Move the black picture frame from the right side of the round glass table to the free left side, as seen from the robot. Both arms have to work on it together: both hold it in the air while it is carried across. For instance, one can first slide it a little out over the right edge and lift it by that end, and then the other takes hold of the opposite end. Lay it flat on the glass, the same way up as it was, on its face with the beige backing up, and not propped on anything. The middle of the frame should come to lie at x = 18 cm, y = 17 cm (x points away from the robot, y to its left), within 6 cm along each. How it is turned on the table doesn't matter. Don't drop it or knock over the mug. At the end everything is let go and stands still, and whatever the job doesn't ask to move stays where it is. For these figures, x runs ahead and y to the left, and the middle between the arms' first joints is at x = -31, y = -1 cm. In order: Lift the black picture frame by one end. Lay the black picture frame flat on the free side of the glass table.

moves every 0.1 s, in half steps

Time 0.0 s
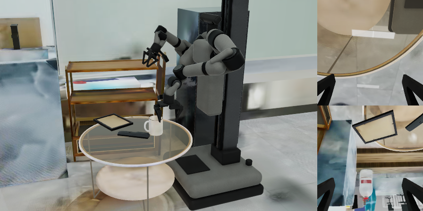C521 R481629762447582481530497405089e553624827 L513676656498600498594502534089e582589623

R497506501491502495500 L497500503504496499500
R494510500483502490500 L495500507510494497500
R489518502467504480500 L490498509514488496500
R483522507457508476500 L490500511519484494500
R480530508445512470493 L485500518525480494492e487500500
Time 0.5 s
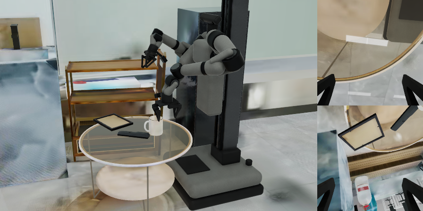C521 R480633760459582461527469409088e554627826 L511675658501600510590495543088e581590622

R481534506439514463493e514552486 L479500518528476493492e485502501
R475536510434516459493e510556483 L474494520530476494491
R472526507432518463500 L469490523531476496500
R472522507431520463494 L477498524532474494494
R475532506432520459500 L481502525532474492500
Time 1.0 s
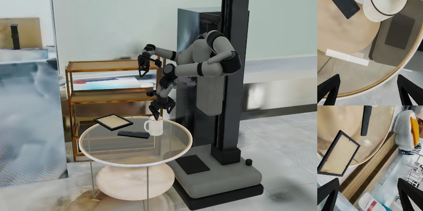C521 R474642761477563426500424435077e556636823 L506673662502594533579479557076e579592622

R474532508432520459494e510544478 L475498523532474492493
R474532508434522458500e509548476 L475498523532474492495
R469528510434524458494 L475498523532474492493
R469526510434524458500 L477498524532474494500
R469532510438524454494 L473496522532474494493
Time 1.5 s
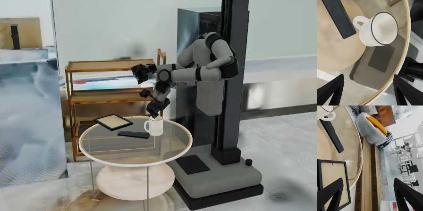C521 R468651762479521405459410489067e558645819 L500670667497582557563457565065e577598621

R469534510440524453500 L475496523532474494500
R468534512441526451494e518536473 L474496520532474494493
R468536512442526449500e524538468 L476496521532474492500
R470536513442526448494 L472498520531472492493
R470540513445524446500 L471496522530472494500
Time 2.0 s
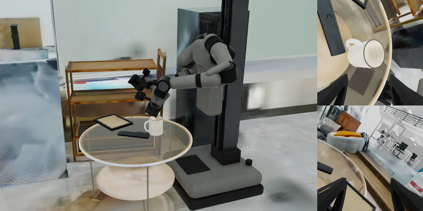C521 R460660764460486409427444540058e562652814 L494668672486564576544436563055e576603621

R470542513447524445495 L471496522532474494493
R471544509449522441500 L472496518532474494500
R471542511451520440495 L473496516532472494494
R473544510452520438500e527512484 L472496518531472492500
R474548508455518435500e522510487 L473496516531472492500
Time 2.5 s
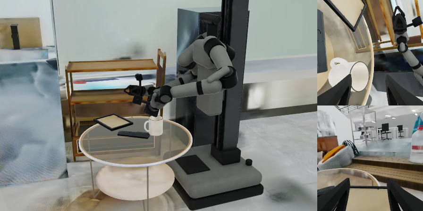C521 R451672766432480430427516566049e567654811 L486665678469541586526417549045e577610621

R473548510455516435500 L472496518532472494500
R471548511458510434500 L474498518532472492500
R471546509458508432500 L475502517531472490500
R468544506462504433500 L478502520531474490500
R466538507464500434500 L478500520531474492500
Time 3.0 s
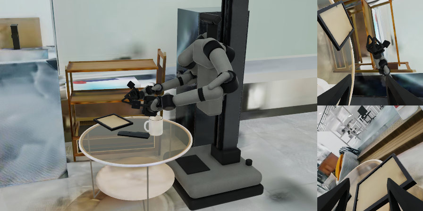C521 R445686767421502439462576553049e565654812 L479662681450520584512405529045e578615622

R465540509466496435500 L480500520531474492500
R466542511469494438500e432490506 L481500523531476492500
R468536508473492446500e425488503 L485498524528480493500
R471532503474490453500 L486500521524482494500
R475524504480490461500 L490500517519486494500
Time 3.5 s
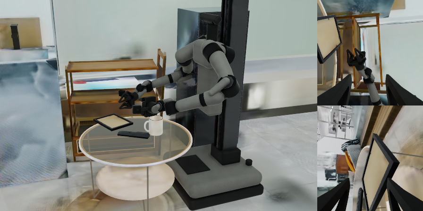C521 R439697769432524431504596529049e549651813 L474661684435504576503400509045e579620623

R476516506484492469500 L492500516517488495500
R482508504488494479500 L495502515514490496500
R486508504491494484500e465504479 L495504513510494495500
R494504500494496492500e483510481 L499504510506498496500
R495500496 L500502506
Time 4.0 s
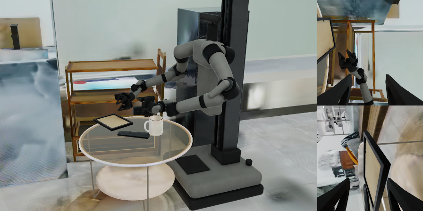C521 R436700770439528425518596521049e539649811 L472661686431500572501400501045e580623624

L502504505
L502504505
L502504505
L502502505
L501502503
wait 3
R501510498499500502500
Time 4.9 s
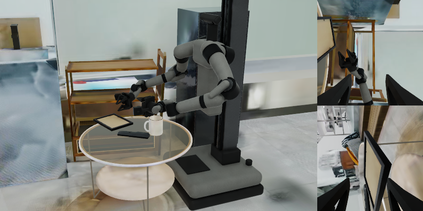C521 R436700770439528425518596522049e538649810 L472661686431500572500400501045e580623624

R500522494497500503500
R493532485489500507500
R489538477486500510500
R479532465479500516500
R464522458474502520500
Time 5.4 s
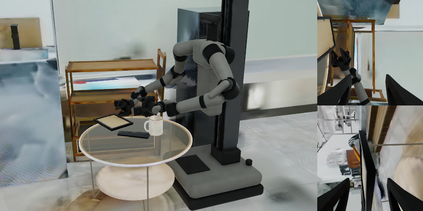C521 R434709766438515423509599512049e532651805 L472661686431500572500400501045e580623624

R461506454477500517495
R460494456482500515495
R470486472487500512494
R483488483493500508500
R496496492497500503460
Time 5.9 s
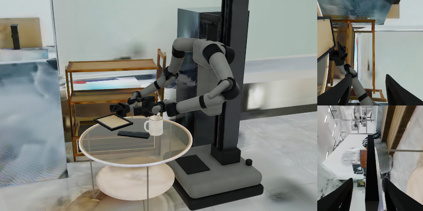C521 R427708759437501422500600501041e522651795 L472661686431500572500400501045e580623624

R499502496498500499460
R501502496498500499474
R499498496497500501488
R501498498499500502488
R501498498499500502488
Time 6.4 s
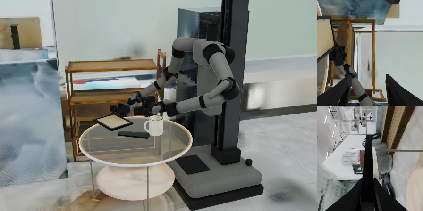C521 R427709759437501423500600501013e522651795 L472661686431500572500400501045e580623624

hold
hold
hold
R500488500 L499500504
R500478500 L496500505
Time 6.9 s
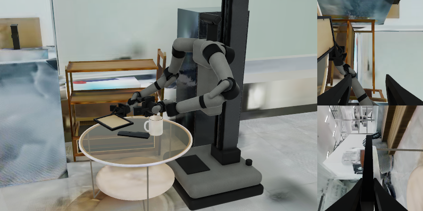C521 R428708757437500422500600500013e523651796 L472661687431500572501400500045e579624624

R500454500 L490500509
R499434504 L485500512
R502412501 L479502516
R506406494 L477504517
R512402485 L471502522e483534517
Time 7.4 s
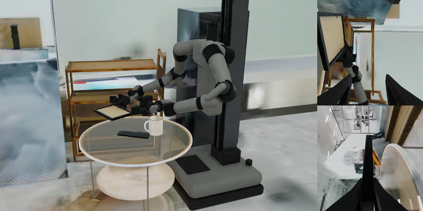C521 R429690754437500422500600500013e534654803 L469661692431500572500400499045e576627626

R513404481 L467500527e480538520
R513404475e538522494 L463498525
R514406473e530528481 L467502527
R512416472 L469502523
R512432472 L471500522
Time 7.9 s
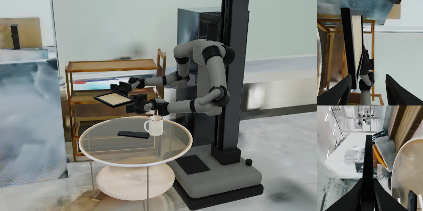C521 R432668747438501422500600501013e542657803 L462661698431499572500400499045e571635631

R505454487 L479500516e487526519
R503464492e505514480 L484500509e494524517
R501480498e502514482 L489498500
R500486500
R500490500 L498502495
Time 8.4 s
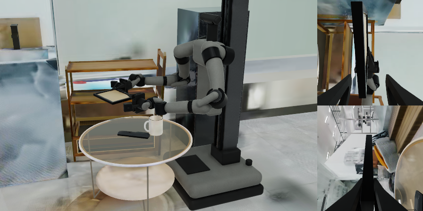C521 R432664746436502423501600501013e543659801 L459661701431499572500400499045e569638634

R500490500 L498502493
R500490500 L498502493
R500490500 L498500495
R500490500 L499502496
R500494500
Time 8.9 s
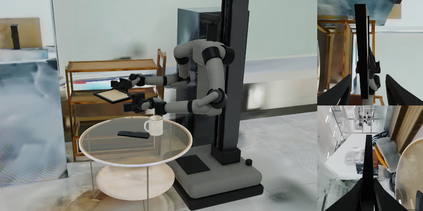C521 R432663746437501423500600501013e543659801 L459661701431500572501400500045e569638634

hold
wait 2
L487506512
L474510525
L461508543
L456502557
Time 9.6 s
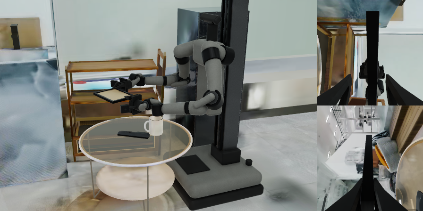C521 R432663746437501423500600501013e543659801 L454664704430501571500400501045e565641638

L465498551501502503491e464530542
L473494539501502503491e475524534
L484496520502500501460
L494502511501500498464
L500498506500500500479
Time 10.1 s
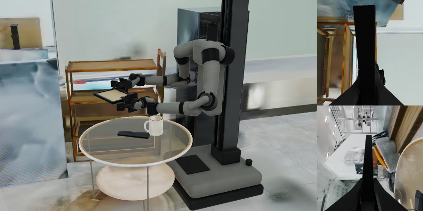C521 R432663746437502423501600502013e543659801 L449664710430499572501400500014e560645643

R501496498 L501500504500500500487
R501496498 L501502504500500500487
R501496498 L501500504500502500487
R501496498 L501500504
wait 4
R505498487 L506502489
R509498476 L510502478
R519500452 L522502455
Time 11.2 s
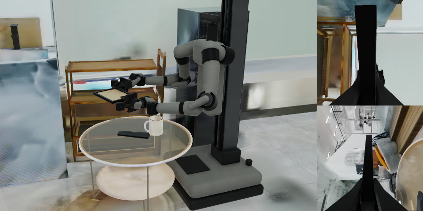C521 R433662744436501423500600501013e544660800 L449663708431498572502400500014e561644642

R526504433 L531504437499498497490
R536504411501496498490 L541508415e553488464
R542504400 L548512402e558486461
R546504389 L553512394501498498490
R549508388 L553510392
